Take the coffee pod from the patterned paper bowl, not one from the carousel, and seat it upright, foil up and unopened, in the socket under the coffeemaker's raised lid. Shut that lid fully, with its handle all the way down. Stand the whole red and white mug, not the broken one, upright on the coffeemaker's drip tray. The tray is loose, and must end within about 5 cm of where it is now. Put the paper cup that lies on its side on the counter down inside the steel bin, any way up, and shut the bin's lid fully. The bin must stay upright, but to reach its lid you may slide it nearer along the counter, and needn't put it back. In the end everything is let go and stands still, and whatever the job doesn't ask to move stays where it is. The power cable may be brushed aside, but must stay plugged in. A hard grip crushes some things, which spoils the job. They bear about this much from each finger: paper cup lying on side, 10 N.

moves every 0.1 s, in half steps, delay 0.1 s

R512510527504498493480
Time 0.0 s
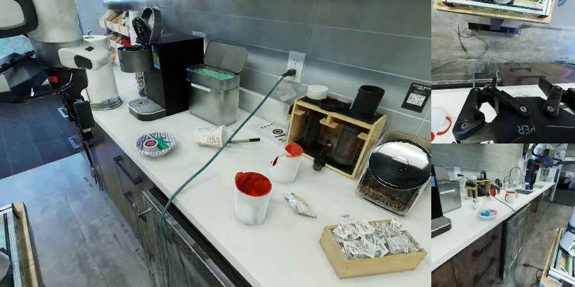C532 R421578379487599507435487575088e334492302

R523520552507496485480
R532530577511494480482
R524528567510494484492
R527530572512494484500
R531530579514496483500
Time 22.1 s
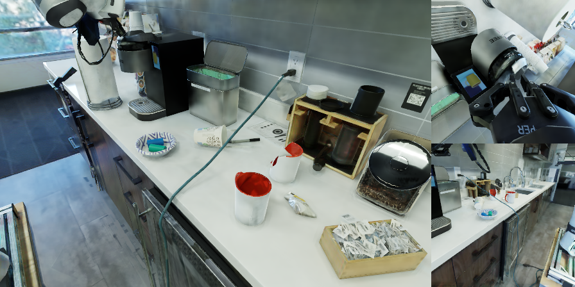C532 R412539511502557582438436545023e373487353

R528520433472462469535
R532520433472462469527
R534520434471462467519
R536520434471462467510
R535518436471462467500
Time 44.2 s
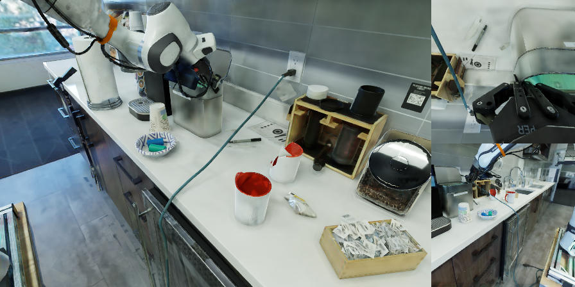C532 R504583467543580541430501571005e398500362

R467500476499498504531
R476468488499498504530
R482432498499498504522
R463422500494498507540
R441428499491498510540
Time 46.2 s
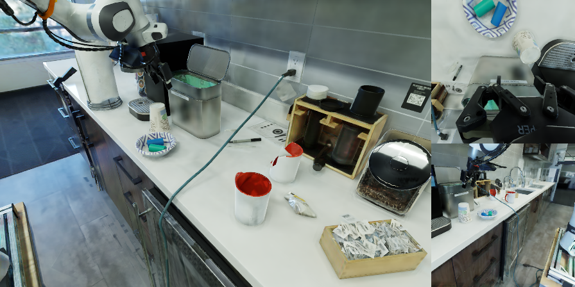C532 R455580469522594525427499569072e380489354

R461550518488504507500
R471542518488506506500
R479534518489506504500
R481530520491506504500
R481526520491506504500
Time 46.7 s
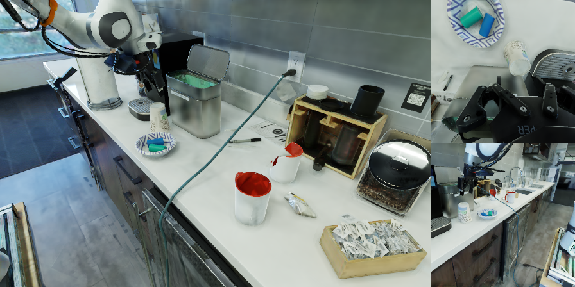C532 R446589472518596521427499568072e381491358

R486524517491506502500
R489520514491504502500
R491518512491504502500
R491516512491504502500
R491516512493506503500
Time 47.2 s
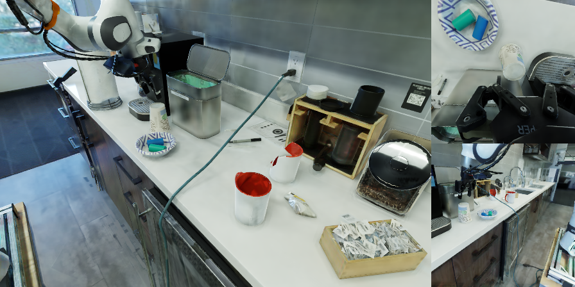C532 R443592475516597518427499568072e382492361

R491516510494506501500
R494512507494506501500
R497508505494506501500
R499504504494506499500
R501502502494504499500
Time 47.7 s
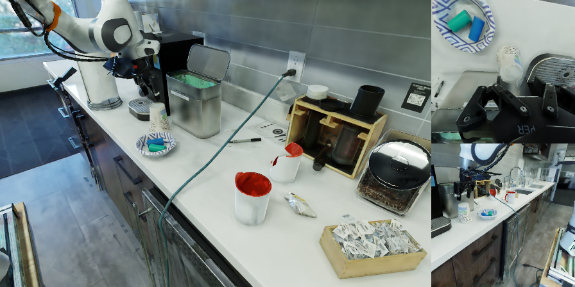C532 R442594476515597518427499568072e383493362

R502504500494504499500
R502504500494504499500
R501504502496504499500
hold
hold
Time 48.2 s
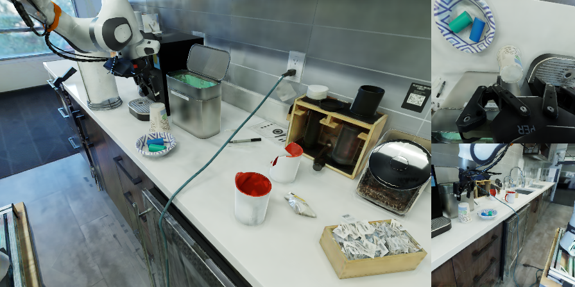C532 R442594476515598516428500570072e383493363

hold
hold
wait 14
R510526500500506500500
R521554505500510500500
R521554505500510500500
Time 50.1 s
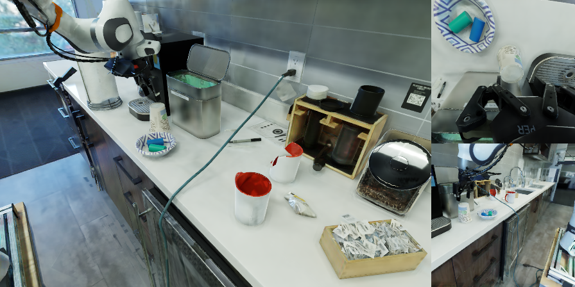C532 R443595476516598515429501571072e384494364

R518560510502508500500
R513556513502506500500
R509540514502504499491
R505524513504504499491
R505518513504502499493
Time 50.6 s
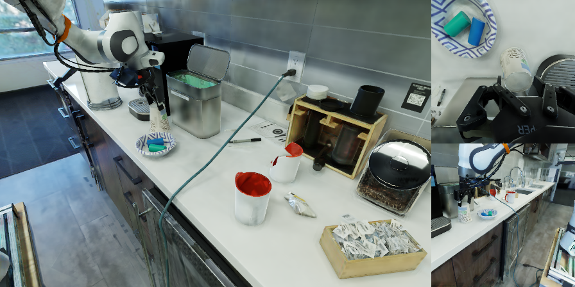C532 R445604476515598513432501573067e386497367

R504518511
R504522511
R504528509
R504530509
R504532509
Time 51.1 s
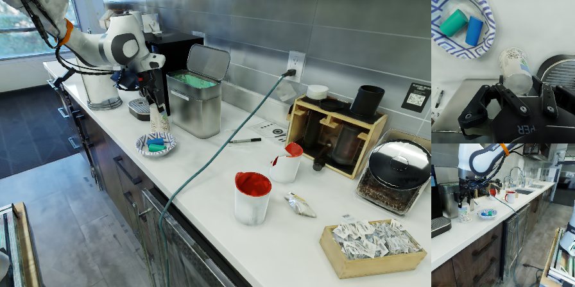C532 R445607476515598513432501573063e386497368

R503524507
R503518507
R501516506
R501516506
R501480506
R501442506
R501402502
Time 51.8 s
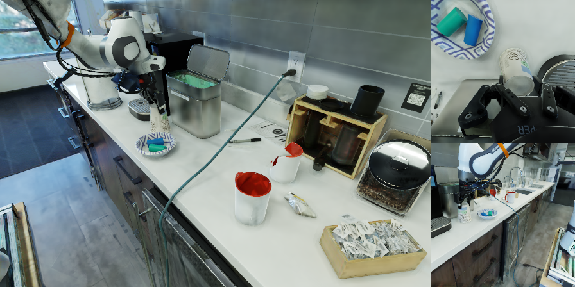C532 R445608477516598514432501573064e387498368

R503370497502502499500
R501350488503502497500
R500344482505500497500
R500344473507500496500
R501346469507498496500
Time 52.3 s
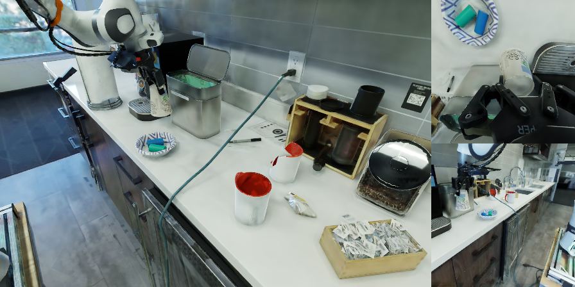C532 R448585477520597516433501574064e383493362

R504346466507498496500
R506346466507496496500
R510352467508496494500
R513358470508494494500
R527386482508494494500
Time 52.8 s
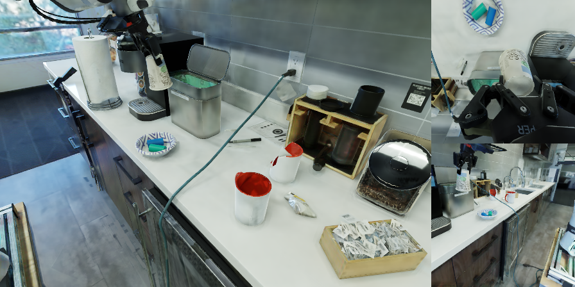C532 R450557473527594522435501576064e377488352

R541412493508494494500
R561452510508494494500
R579484522508494494500
R564500525505494495500
R568510536505494495500
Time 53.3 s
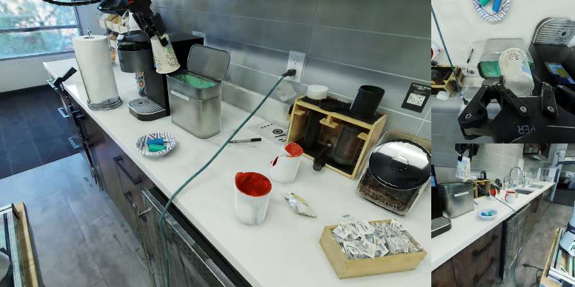C532 R460543471532591527435501576064e376487349

R567510540508494494500
R567506540508492494500
R552502533506494493500
R547500527505494495500
R541496526505494495500
